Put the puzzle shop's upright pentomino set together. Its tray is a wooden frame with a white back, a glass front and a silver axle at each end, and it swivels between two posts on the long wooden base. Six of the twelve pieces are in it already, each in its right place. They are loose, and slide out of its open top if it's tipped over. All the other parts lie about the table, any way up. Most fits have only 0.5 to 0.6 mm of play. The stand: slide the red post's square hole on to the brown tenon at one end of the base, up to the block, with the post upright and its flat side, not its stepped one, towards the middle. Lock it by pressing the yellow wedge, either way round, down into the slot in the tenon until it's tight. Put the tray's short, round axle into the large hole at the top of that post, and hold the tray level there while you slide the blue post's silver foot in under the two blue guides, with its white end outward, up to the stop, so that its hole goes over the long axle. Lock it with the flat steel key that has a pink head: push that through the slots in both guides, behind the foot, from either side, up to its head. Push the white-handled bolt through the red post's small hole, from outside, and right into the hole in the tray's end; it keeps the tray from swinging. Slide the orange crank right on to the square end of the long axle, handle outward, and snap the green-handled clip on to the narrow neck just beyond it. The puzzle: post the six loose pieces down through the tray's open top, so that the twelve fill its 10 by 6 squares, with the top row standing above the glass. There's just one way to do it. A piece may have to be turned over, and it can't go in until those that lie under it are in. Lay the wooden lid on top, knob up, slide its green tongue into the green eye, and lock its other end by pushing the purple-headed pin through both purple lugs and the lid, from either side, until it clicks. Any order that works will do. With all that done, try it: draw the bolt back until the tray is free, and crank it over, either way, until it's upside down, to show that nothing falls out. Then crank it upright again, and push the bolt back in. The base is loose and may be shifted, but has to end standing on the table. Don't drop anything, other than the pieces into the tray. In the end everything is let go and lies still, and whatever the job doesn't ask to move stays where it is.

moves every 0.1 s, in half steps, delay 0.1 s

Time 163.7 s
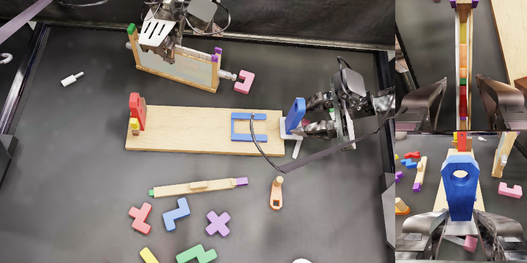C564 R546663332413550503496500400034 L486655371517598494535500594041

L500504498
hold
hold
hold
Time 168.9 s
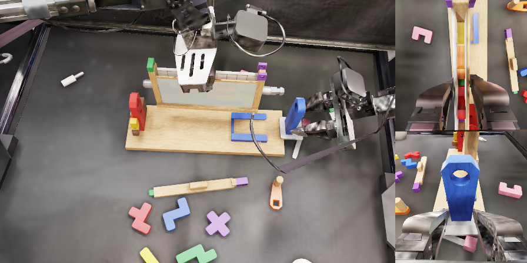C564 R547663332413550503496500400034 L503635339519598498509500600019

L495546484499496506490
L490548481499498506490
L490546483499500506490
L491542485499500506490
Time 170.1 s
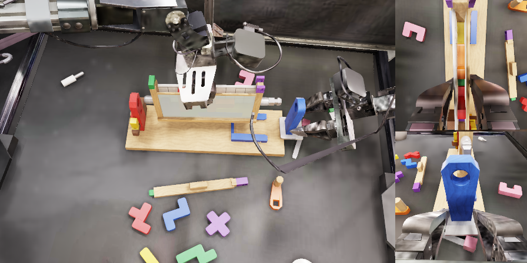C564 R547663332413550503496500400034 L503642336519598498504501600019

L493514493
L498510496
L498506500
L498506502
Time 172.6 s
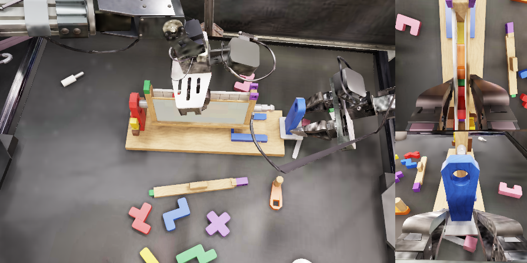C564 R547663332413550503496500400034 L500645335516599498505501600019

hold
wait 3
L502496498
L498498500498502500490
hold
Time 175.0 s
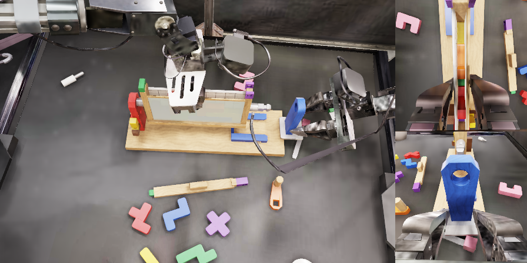C564 R547663332413550503496500400034 L497644335517598498506501600019

L482504502
L484506501
L488504501
L492506501
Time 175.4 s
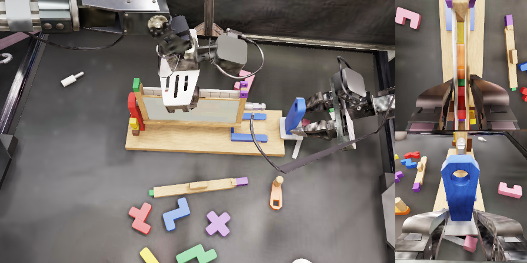C564 R547663332413550503496500400034 L495644335517599497506502600019

L494506501
L496506500
L496506500
L498504500
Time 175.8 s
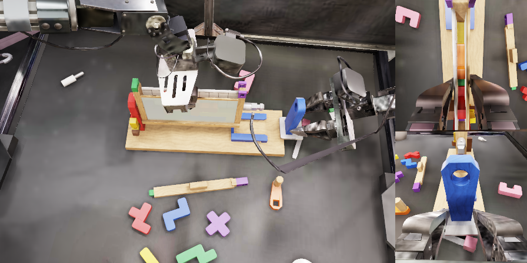C564 R547663332413550503496500400034 L495644335517599497506502600019

L498504502
L500506500
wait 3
R490500501
R482500500
R484500499
R480502502
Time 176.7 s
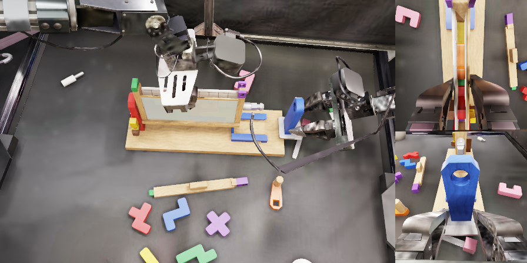C564 R546663332413550503496500400034 L495644335517599497506502600019

R480500506
R478500504
R480504502
R480508502
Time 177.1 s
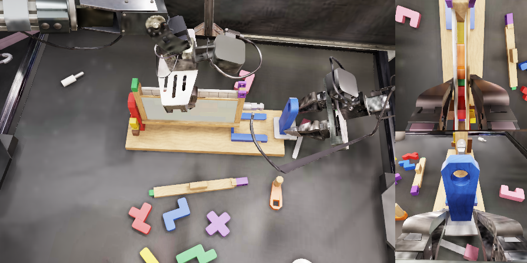C564 R543664332413550503496499400034 L495644335517599497506502600019

R482508504500500500490
R484504503
R490500503
R492498503
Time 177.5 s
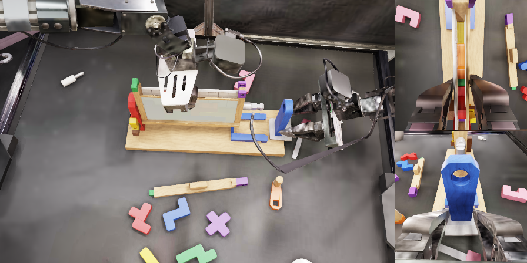C564 R541665333414550503495498400034 L495644335517599497506502600019

R494500503
R494498503
R494500501
R496500500
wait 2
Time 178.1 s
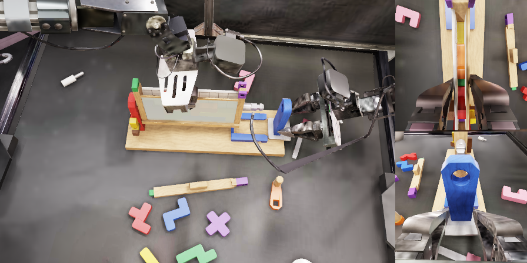C564 R540665333413550503496499400034 L495644335517599497506502600019

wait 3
R496500500
R492500501
R492502497
R490500501
R490500499
R490500499
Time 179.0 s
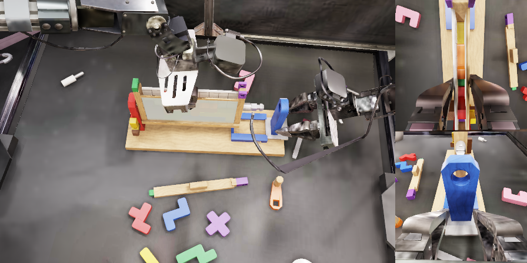C564 R539665333413550503496499400034 L495644335517599497506502600019

R494500499
hold
hold
hold
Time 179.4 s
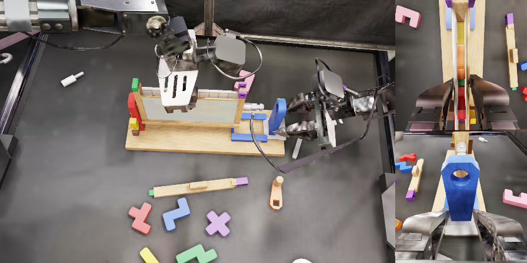C564 R538665333413550503496500400034 L495644335517599497506502600019

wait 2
R494500501500500500509
R488500501
R488502499
R486500499
R486500499
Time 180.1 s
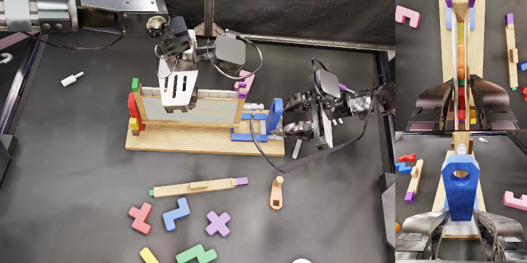C564 R536665333413550503496500400034 L495644335517599497506502600019

R488500499
R488500501
R486500499
R488500499
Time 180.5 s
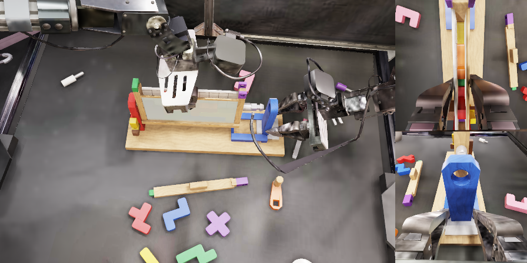C564 R534665333413550503496500400034 L495644335517599497506502600019

R486500501
R486500499
R488500501
R488500499
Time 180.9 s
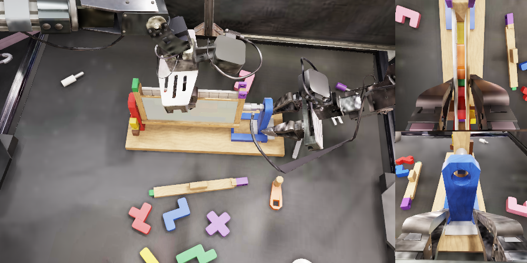C564 R531665333414550503496500400034 L495644335517599497506502600019

R486498499
R486498499
R490498499
R494498501
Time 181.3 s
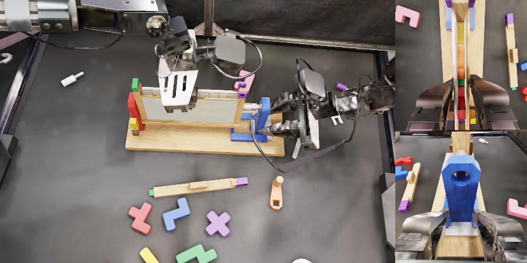C564 R530665333414550504496500400034 L495644335517599497506502600019

R494498499
R496498498
R496498498
R496498498
R494496501
R496498498
R496498498
R496498500
R496498498
R496498498
R488498499
R484500497
R478498498
R478498498
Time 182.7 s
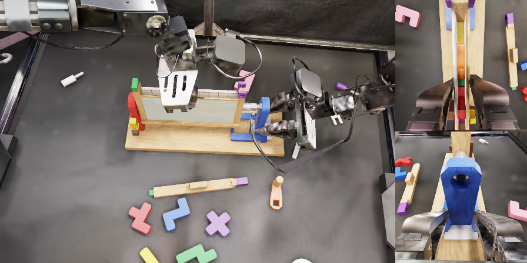C564 R528665333414550504496499400034 L495644335517599497506502600019

R476498500502500500500
R478500498
R486500499
R492500501502500498508
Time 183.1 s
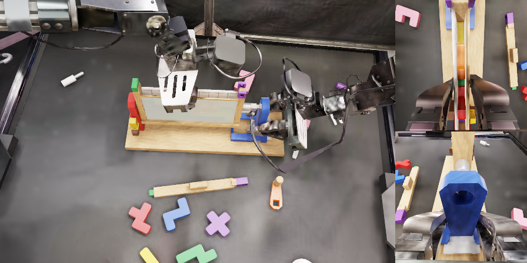C564 R524665333414550504496500400033 L495644335517599497506502600019

R490502501
R490500501
R490498501500500500508
R490498499
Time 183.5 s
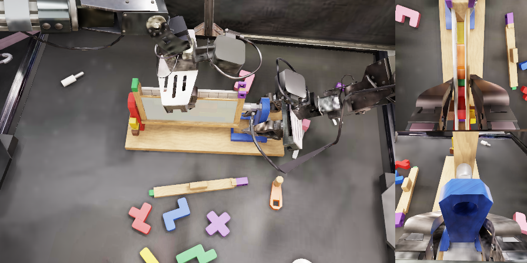C564 R522665333414551504496501400031 L495644335517599497506502600019

R490498499
R496500498500500500508
hold
hold
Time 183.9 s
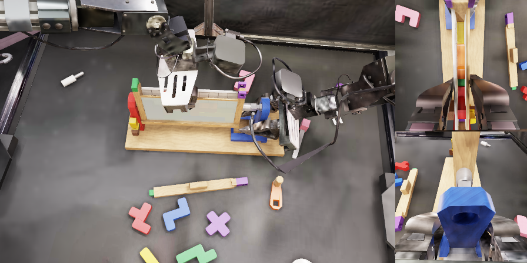C564 R520665333414551504496500400029 L495644335517599497506502600019

R500498498502498500508
hold
hold
hold
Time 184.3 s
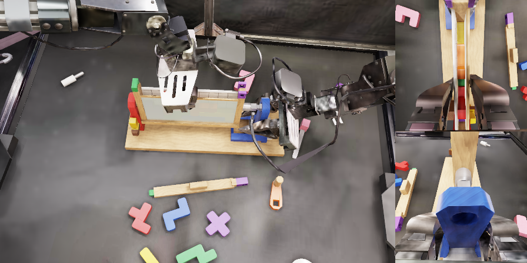C564 R520665333414551504496501400029 L495644335517599497506502600019

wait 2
R500498500500500500516
R500500500500500500516
R498498502500500500510
hold
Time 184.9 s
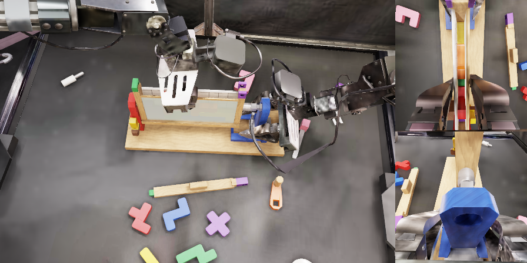C564 R520665333414551503497501400043 L495644335517599497506502600019

R518488504 L496510500500500502490
R532480503 L490520501499500506490
R541476504 L486526499499500508490
R532488501 L486524499499500508490
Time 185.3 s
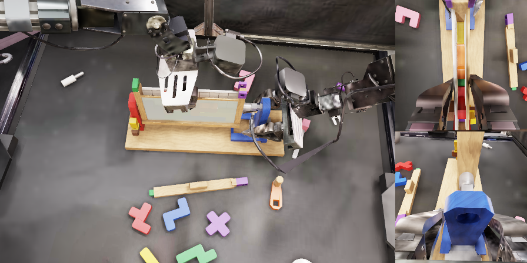C564 R522662333414551503498502400044 L495644335517599497506502600019

R526488498 L486526499499500508490
R522488496 L488524499499500508490
R522488498 L488524499499500508490
R522492498 L488524499499500508490
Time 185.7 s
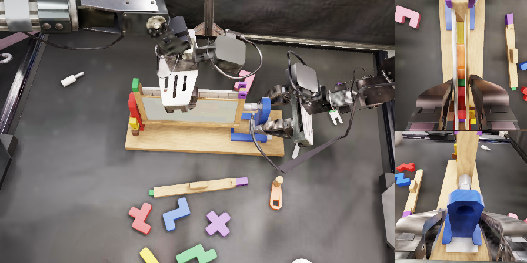C564 R526659333414551503498502400044 L495644335517599497506502600019

R520492498 L486526499499500508490
R520492498 L488524499499500508490
R518492498 L488524499499500508490
R516494499 L486524499499500508490
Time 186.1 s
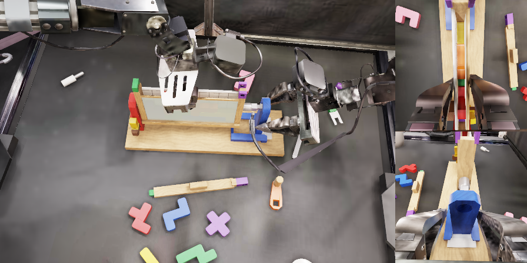C564 R528656333414551503498502400044 L495644335517599497506502600019

R512502499 L488524499499500508490
R510506497 L486524499499500508490
R508506499 L488524499499500508490
R508506501 L486526499499500508490
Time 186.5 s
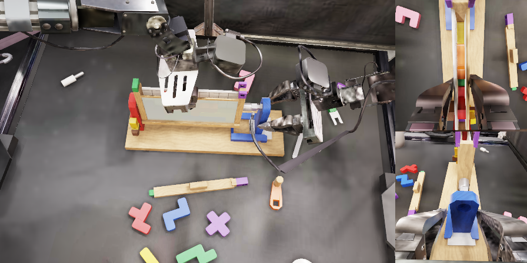C564 R528656332414551503498502400044 L495644335517599497506502600019

R508506499 L486524499499500508490
R506504499 L488524499499500508490
R504502500 L488524499499500508490
R500500500 L486526499499500508490
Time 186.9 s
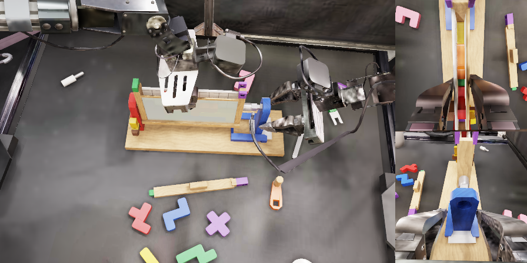C564 R529656332414551503497501400044 L495644335517599497506502600019

L486524499499500508490
L486526499499500508490
L488524497499500508490
L488524499499500508490
L486526499499500508490
R506514503498500502500 L492510501500500504490
R512524503 L498496500500500500490
R514526501 L500492500
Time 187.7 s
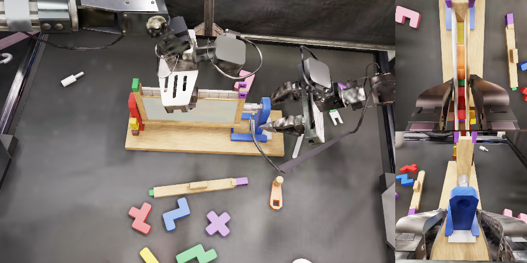C564 R530657333414550503497501400044 L495644335517599497506502600019

R514526499496500502500 L500492500
R512526497496498504500 L498492502
R512526497 L500494500
R510520497 L498494502
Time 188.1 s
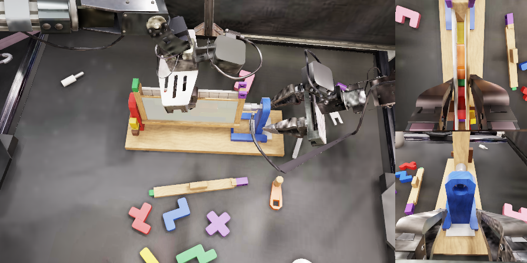C564 R532660334413548503497500400044 L495644335517599497506502600019

R501518494 L498494500
R494516495 L498494500
R489516493 L500496500
R483514491 L502494500
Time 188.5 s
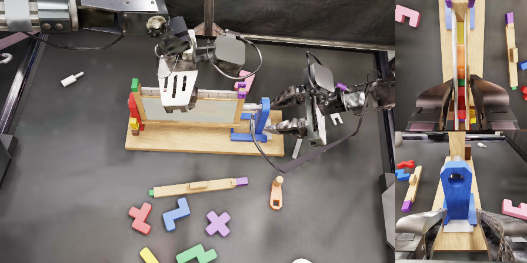C564 R532663334412548503496499400044 L495644335516599497506502600019

R485512493 L502494500
R488508497 L500494502
R492506497 L500496500
R494502499 L502494500
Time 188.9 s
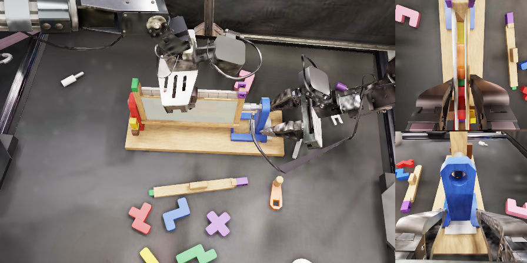C564 R531664334412548503496498400044 L495644335516599497506502600019

R496502496 L502496500
R494502497
R496502496 L502496502
hold
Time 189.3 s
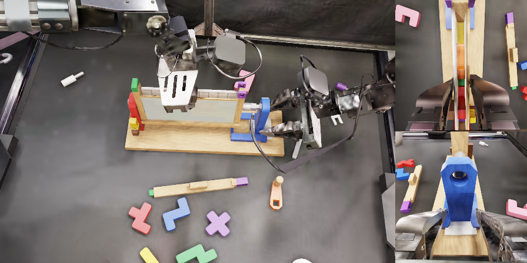C564 R531664333412548502497499400044 L495644335516599497506502600019

L502496500
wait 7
R500500500498500502495
R500500500498500502495
R498498500500500502493
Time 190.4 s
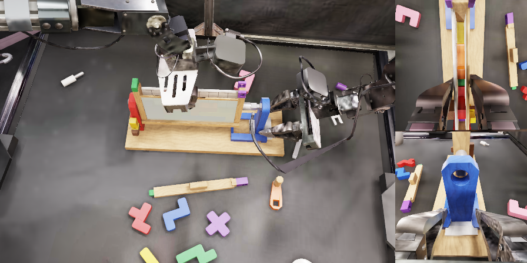C564 R530664333412548502497498400041 L495644335516599497506502600019

R500498502500502500493
R500500504500502500493
R500498502500502500493
R500498502500500500493
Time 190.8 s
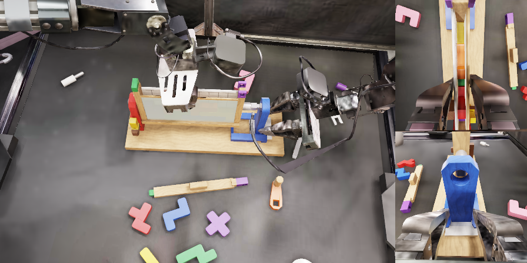C564 R530664333412548502497498400034 L495644335516599497506502600019

R500500500500500500495
R500500502500500500495
R500500502500500500506
hold
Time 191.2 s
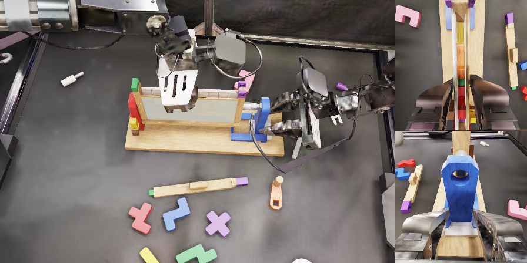C564 R530664333412548501497499400034 L495644335517599497506502600019

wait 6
R496498500
R490500499500502500500
R484498501
R480498500502502500500
R482500500
R480500500502502498500
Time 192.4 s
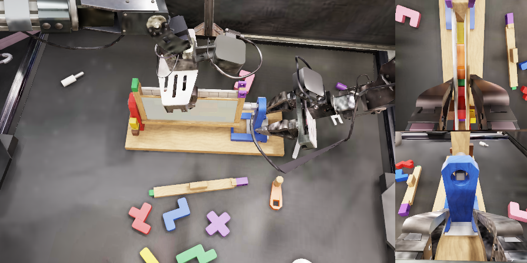C564 R528664333412548503496499400034 L495644335517599497506502600019

R486500497
R492500499
hold
hold
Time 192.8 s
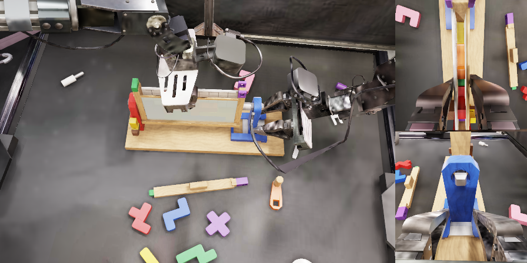C564 R526664334413549504495499400034 L495644335517599497506502600019

hold
hold
hold
hold
hold
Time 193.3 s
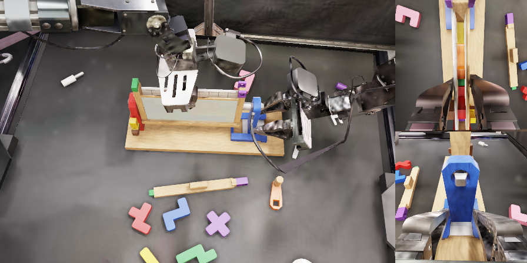C564 R526664334413549504495499400034 L495644335517599497506502600019

hold
R492498499
R486498501
R486500499
R484500499
R482498500498500504500
R482500500
